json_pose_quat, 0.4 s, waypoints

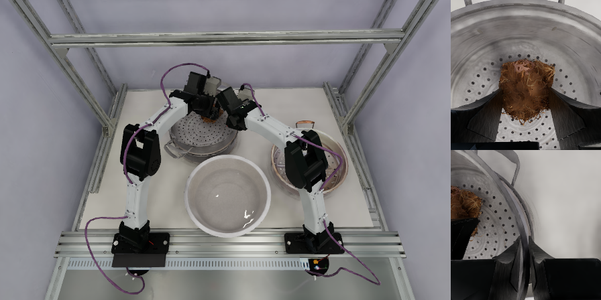R 444 -39 135, 66 -7 -75, -26 -96 -14, 9. L 513 67 124, 55 -38 -74, -50 -86 7, 64. Camera -165 -16 953, 51 2 -86, 1 -100 -2
{"right": {"position": [0.444, -0.039, 0.135], "rotation": [0.020, -0.924, 0.148, -0.351], "gripper": 0.009}, "left": {"position": [0.513, 0.067, 0.124], "rotation": [0.124, 0.904, -0.233, 0.337], "gripper": 0.064}}

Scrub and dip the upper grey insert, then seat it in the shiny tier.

{"right": {"rotation": [0.020, -0.925, 0.152, -0.346], "gripper": 0.000}, "left": {"position": [0.506, 0.068, 0.138], "rotation": [0.121, 0.907, -0.229, 0.332], "gripper": 0.025}}
